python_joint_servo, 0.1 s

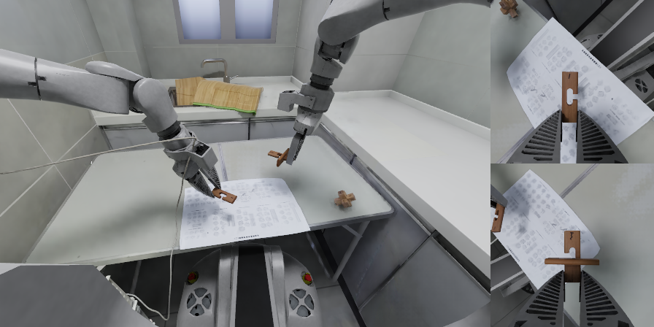R joints 37 -24 -131 -77 84 -58 43, 309 -132 177, 2 14 -99, 85 -52 -6, 27. L joints -30 63 128 -121 -18 13 -49, 223 124 108, 14 -33 -93, -81 50 -30, 26. Base. Camera -237 25 554, 81 0 -59, 1 -100 1
right.servo_j([0.644, -0.415, -2.289, -1.342, 1.458, -1.011, 0.756])
right.gripper.move(0.027)
left.servo_j([-0.518, 1.104, 2.235, -2.111, -0.312, 0.233, -0.854])
left.gripper.move(0.026)
base.move(0.000, 0.000, 0.000)

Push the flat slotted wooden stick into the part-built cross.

right.servo_j([0.645, -0.414, -2.289, -1.338, 1.458, -1.011, 0.758])
right.gripper.move(0.000)
left.servo_j([-0.525, 1.140, 2.224, -2.199, -0.393, 0.400, -0.783])
left.gripper.move(0.000)
base.move(0.000, 0.000, 0.001)
